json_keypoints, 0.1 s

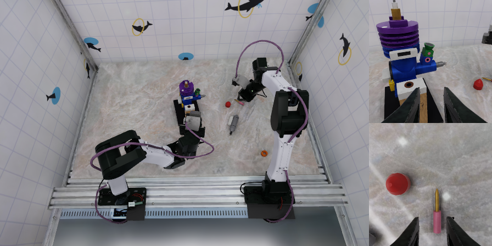R 468 -244 56, 22 32 -92, 78 -62 -3, 26. L 302 -8 167, 98 -16 -8, -16 -99 0, 23. Camera -174 2 945, 49 4 -87, 0 -100 -4
{"right": {"points": [441.1, -282.7, 166.5, 449.9, -229.5, 56.9, 486.2, -258.5, 55.5]}, "left": {"points": [184.3, 10.5, 176.3, 299.1, -29.2, 167.1, 305.8, 12.9, 167.1]}}

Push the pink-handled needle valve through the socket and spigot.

{"right": {"points": [436.8, -298.4, 170.4, 436.7, -258.4, 55.0, 472.3, -286.5, 54.1]}, "left": {"points": [184.3, 10.6, 176.3, 299.2, -28.8, 167.2, 305.7, 12.6, 167.1]}}
